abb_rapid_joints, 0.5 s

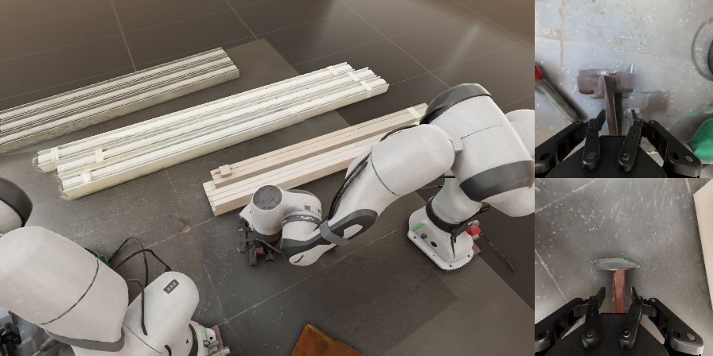R joints 98 31 -24 -119 20 145 -9, 159 109 35, 1 -2 -100, 93 -37 1, 55. L joints 30 24 32 -135 -28 152 73, 209 904 27, 0 -2 -100, 19 -98 2, 55. Camera -158 260 979, 51 -23 -83, -42 -91 0
T_ROB_R: MoveAbsJ [98.1,30.6,-23.6,-118.9,20.2,144.7,-8.5], vmax, fine, tool0;
T_ROB_R: g_MoveTo 55.4;
T_ROB_L: MoveAbsJ [30.3,23.9,32.0,-135.2,-27.5,152.0,73.1], vmax, fine, tool0;
T_ROB_L: g_MoveTo 54.8;

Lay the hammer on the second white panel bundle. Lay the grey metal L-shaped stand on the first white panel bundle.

T_ROB_R: MoveAbsJ [95.9,34.4,-21.6,-116.2,22.7,146.2,-10.1], vmax, fine, tool0;
T_ROB_R: g_MoveTo 56.2;
T_ROB_L: MoveAbsJ [31.7,26.0,30.0,-134.9,-29.6,154.8,74.7], vmax, fine, tool0;
T_ROB_L: g_MoveTo 54.7;
